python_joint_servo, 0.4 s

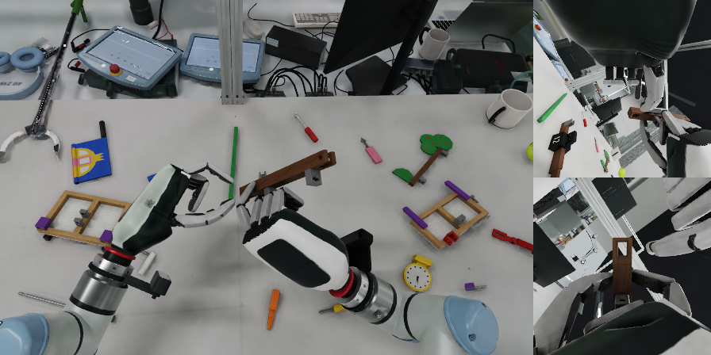R joints 20 -77 109 -141 -78 -225, 499 -40 271, 98 19 3, -18 81 56, 22, tips 25 110 203, 29 145 204, 11 102 144, -14 105 142, -31 108 141. L joints -15 -111 -111 -14 38 -287, 491 12 264, 9 -99 -6, 96 7 26, 29, tips -29 99 210, -32 141 212, -15 98 148, 10 103 143, 26 109 140. Camera 189 -13 804, 52 -6 -85, -5 -100 4
right.servo_j([0.352, -1.340, 1.906, -2.455, -1.366, -3.920])
right.gripper.move(0.022)
right.move_thumb(0.025, 0.110, 0.203)
right.move_index(0.029, 0.145, 0.204)
right.move_middle(0.011, 0.102, 0.144)
right.move_ring(-0.014, 0.105, 0.142)
right.move_little(-0.031, 0.108, 0.141)
left.servo_j([-0.263, -1.944, -1.936, -0.245, 0.662, -5.010])
left.gripper.move(0.029)
left.move_thumb(-0.029, 0.099, 0.210)
left.move_index(-0.032, 0.141, 0.212)
left.move_middle(-0.015, 0.098, 0.148)
left.move_ring(0.010, 0.103, 0.143)
left.move_little(0.026, 0.109, 0.140)

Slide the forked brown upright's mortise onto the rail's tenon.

right.gripper.move(0.000)
right.move_thumb(0.025, 0.109, 0.203)
left.servo_j([-0.277, -1.919, -1.944, -0.258, 0.680, -5.020])
left.gripper.move(0.036)
left.move_thumb(-0.029, 0.100, 0.210)
